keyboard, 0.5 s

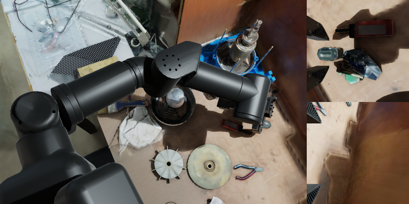R 426 881 -184, 61 58 54, 66 1 -75, 108. L 397 1038 200, 40 92 -6, 31 -7 95, 53. Camera 1064, 0 97 26, 100 0 0

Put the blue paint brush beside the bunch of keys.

L> a5 r27 w2 z7
